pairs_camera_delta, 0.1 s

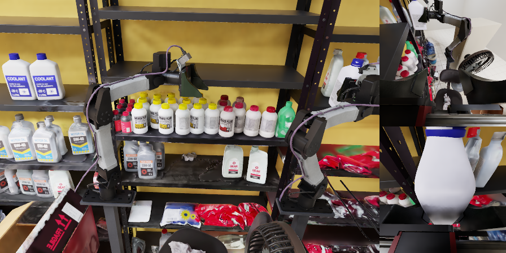R 665 -143 1110, 12 -52 84, 99 10 -8, 59. L 52 -149 1070, 95 18 -26, -31 43 -85, 87. Camera 986, 2 -88 -47

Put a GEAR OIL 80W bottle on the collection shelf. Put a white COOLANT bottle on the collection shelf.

R: position x=+1 y=-12 z=-6 rotation rx=+1.2 ry=+1.1 rz=-2.1 grip=-40
